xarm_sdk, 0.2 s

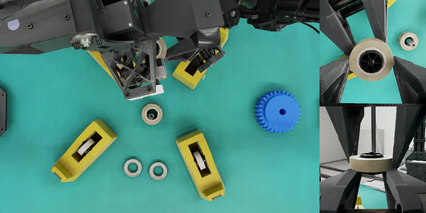R 101 27 230, -55 75 37, 80 59 -1, 22. L 99 33 254, 5 -25 -97, -97 -23 1, 47. Camera -1 13 722, 2 0 -100, 1 -100 0
right.set_servo_cartesian([101.4, 27.1, 230.4, -1.7, -68.3, -52.0])
right.set_gripper_position(284)
left.set_servo_cartesian([98.7, 32.8, 254.3, 179.6, -15.1, -76.4])
left.set_gripper_position(613)

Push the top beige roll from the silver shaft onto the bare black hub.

right.set_servo_cartesian([102.3, 27.3, 233.6, -0.7, -67.8, -53.1])
right.set_gripper_position(0)
left.set_gripper_position(807)
